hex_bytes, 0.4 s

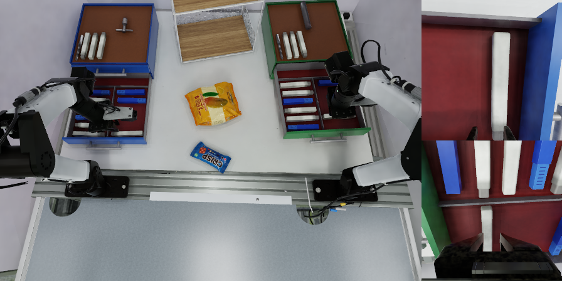R 416 800 410, 25 96 11, -5 -11 99, 23. L -329 837 368, 28 96 -2, 3 -3 -100, 22. Camera 898, 0 94 35, 100 0 0

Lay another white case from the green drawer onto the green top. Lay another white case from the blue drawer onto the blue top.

7FC8058067FC7ED7FEC408008058038058057FAC58
